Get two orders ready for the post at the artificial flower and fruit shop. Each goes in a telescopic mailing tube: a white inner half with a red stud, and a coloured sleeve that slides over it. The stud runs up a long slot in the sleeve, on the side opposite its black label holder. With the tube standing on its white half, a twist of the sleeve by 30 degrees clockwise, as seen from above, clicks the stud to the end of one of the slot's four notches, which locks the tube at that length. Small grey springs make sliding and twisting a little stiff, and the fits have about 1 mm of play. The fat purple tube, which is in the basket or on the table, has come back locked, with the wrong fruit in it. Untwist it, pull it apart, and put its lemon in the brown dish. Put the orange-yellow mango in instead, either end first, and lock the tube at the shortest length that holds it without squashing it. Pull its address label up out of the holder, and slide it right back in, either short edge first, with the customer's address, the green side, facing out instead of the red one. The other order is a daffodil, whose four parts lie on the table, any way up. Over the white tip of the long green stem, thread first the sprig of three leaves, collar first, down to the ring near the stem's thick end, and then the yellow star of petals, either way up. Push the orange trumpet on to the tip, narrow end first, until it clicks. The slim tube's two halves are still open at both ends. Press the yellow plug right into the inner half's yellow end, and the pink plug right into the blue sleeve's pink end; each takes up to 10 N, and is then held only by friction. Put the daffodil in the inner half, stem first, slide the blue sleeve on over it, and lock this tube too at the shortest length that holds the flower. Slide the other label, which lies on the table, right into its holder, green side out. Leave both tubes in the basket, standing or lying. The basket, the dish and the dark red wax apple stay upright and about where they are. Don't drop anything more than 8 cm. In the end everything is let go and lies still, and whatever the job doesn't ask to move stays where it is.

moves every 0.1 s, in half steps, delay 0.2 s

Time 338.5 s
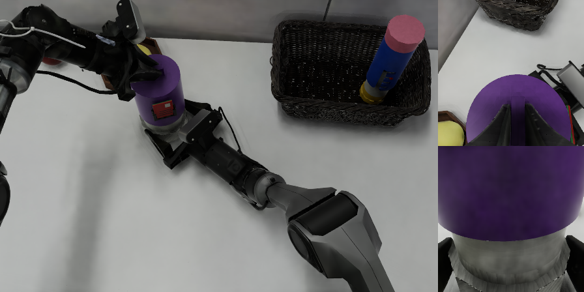C565 R469732370426513566566502575089 L470693371568571518528497404010

L499502492504510502491
L500502494504508504491
L500502494504506504491
L500502496502506502491
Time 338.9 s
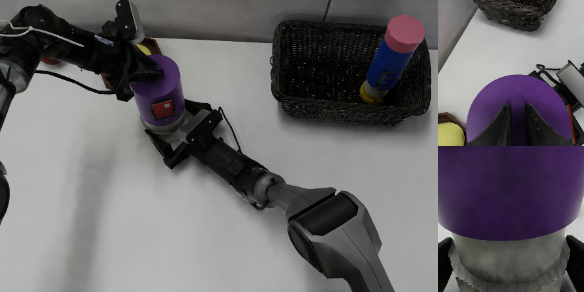C565 R469732370426513566566501575089 L470693371568571517526498404010

L500502496
L500502496
hold
hold
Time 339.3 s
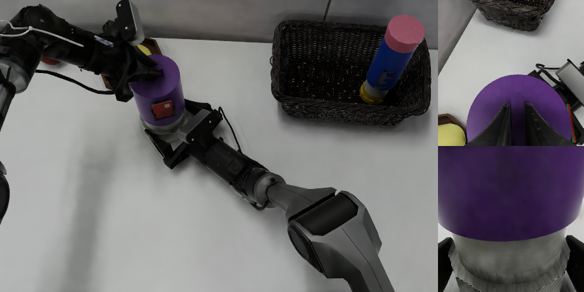C565 R469732370426513566566501575089 L470693370568571517525499403010

L500500498500502502523
L502500498500502502522
L500502498494494499516
L500510498486484497500
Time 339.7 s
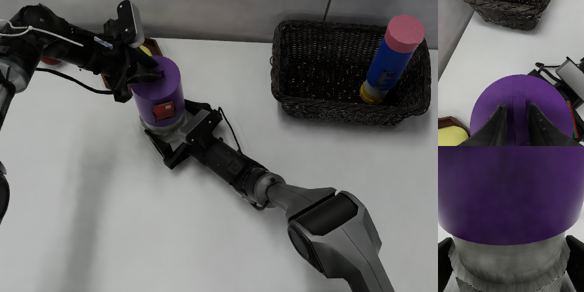C565 R469732370425513565566500576089 L470692370568571517517507402030

L500514500484484497500
L500512500484484497500
L498510500488488497500
L488496499492490497500
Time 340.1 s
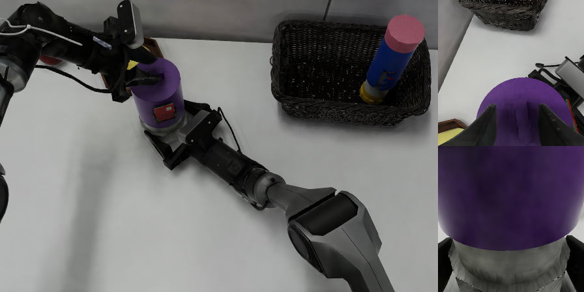C565 R469732370425513565565500576089 L470692370568571517519505402031

L480482496498492498500
R500498502500500500514 L471462492502494498500
R500498502500500500511 L463448491504494498500
R500498502500500500508 L469452491
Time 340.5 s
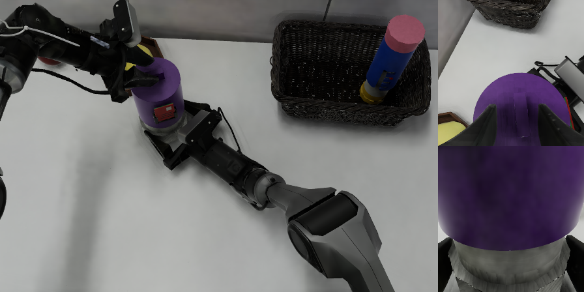C565 R468732370425513565565500576091 L468690370568571518524502403032

R506500505 L477464488502498500500
R526498494 L488460497504496498500
R542498478 L492452505506494498500
R557494463 L495436512510490497500
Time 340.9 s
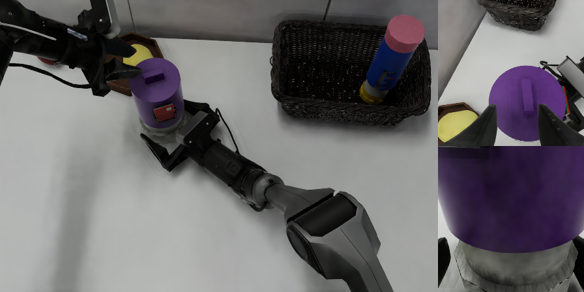C565 R468732369424513564565501576098 L462683369567570522527505404032

R564486455500502498500 L496420518514488497500
R552466448494502495495 L497426516514490497500
R542450444487500491495 L497438512512492497500
R529442441483500485485 L499462506506494498500
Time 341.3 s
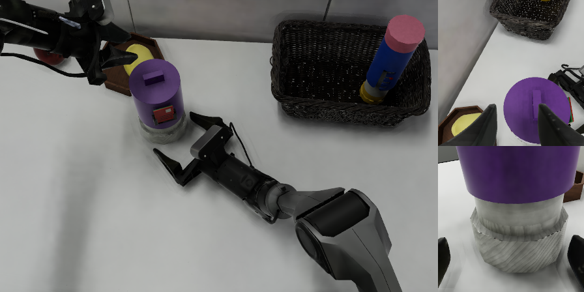C565 R476733359424517563565504576097 L462674372567568530532510406032

R523446436476500482488 L498480502
R517460438474500480494 L500488500
R517466434472500476488 L500490500
R520466432470504474488 L500490500
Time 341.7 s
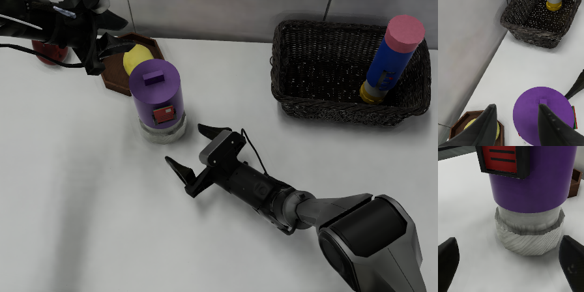C565 R480722349426529560564507576083 L462670372567567532534511407032

R520476448474504478494 L500490500
R521476458476508478491 L500492500
R523476464478510476491 L500494500
R524476470480514476490
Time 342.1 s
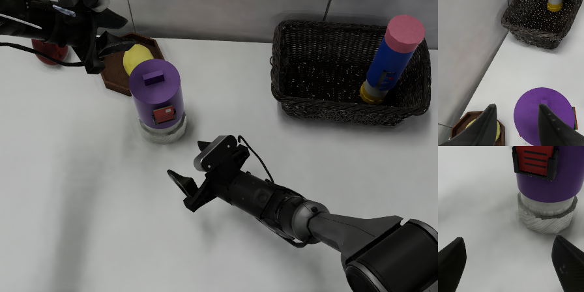C565 R482716340431546555566510574068 L462669373567566533534512407032

R520476480482514477493
R517474493484516479490
R514466503488520481492
R506444522490528481495
